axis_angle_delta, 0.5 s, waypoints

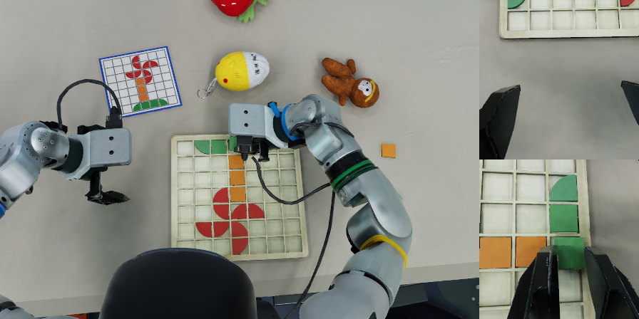R 338 -99 22, 14 59 -80, 99 -7 12, 24. L 286 91 66, 2 -57 -82, -100 3 -5, 81. Camera 1 1 850, 34 -11 -93, -11 -99 7

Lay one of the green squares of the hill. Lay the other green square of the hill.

right position: -0.2 0.1 -0.2; rotation: 0.51 0.56 0.65 0.4; gripper: 3.7
left position: 0.0 0.0 0.0; rotation: 0.75 0.50 -0.44 0.1; gripper: 8.2
